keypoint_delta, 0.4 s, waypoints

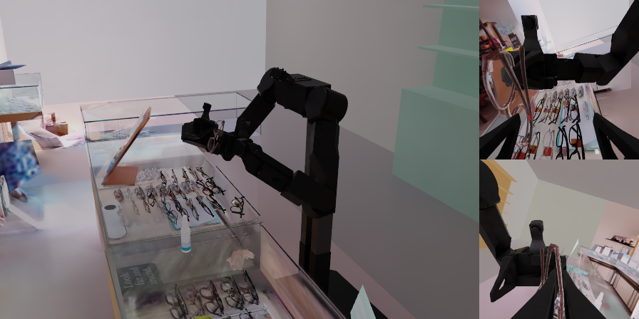R -93 523 1800, 54 -32 -78, -83 -34 -44, 8. L -43 576 1779, -48 6 87, 83 34 44, 80. Base. Camera 1010, 0 34 94, 100 0 0

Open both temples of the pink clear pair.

R499499500493499496507505503 L497502497503502503496499499
